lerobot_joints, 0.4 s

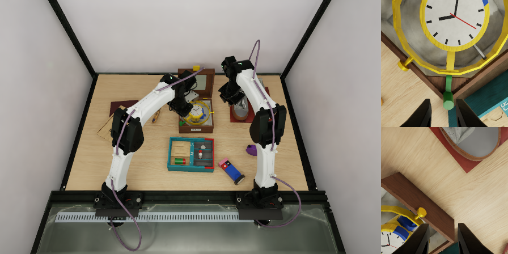R joints 15 124 121 -82 1 61, 422 -189 163, 10 1 -99, -71 -70 -8, 27. L joints -35 126 119 -73 2 5, 374 27 141, 12 -13 -98, -66 -75 2, 25. Camera -179 -1 961, 50 -1 -86, 0 -100 1
{"right_j1.pos": 15.5, "right_j2.pos": 123.9, "right_j3.pos": 121.5, "right_j4.pos": -82.4, "right_j5.pos": 0.6, "right_j6.pos": 61.2, "right_grip.pos": 29, "left_j1.pos": -35.2, "left_j2.pos": 126.1, "left_j3.pos": 119.4, "left_j4.pos": -73.4, "left_j5.pos": 2.5, "left_j6.pos": 4.5, "left_grip.pos": 27}

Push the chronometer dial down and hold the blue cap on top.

{"right_j1.pos": 15.5, "right_j2.pos": 123.9, "right_j3.pos": 121.5, "right_j4.pos": -82.4, "right_j5.pos": 0.6, "right_j6.pos": 61.2, "right_grip.pos": 29, "left_j1.pos": -30.7, "left_j2.pos": 131.1, "left_j3.pos": 122.9, "left_j4.pos": -71.3, "left_j5.pos": 9.9, "left_j6.pos": -13.9, "left_grip.pos": 96}
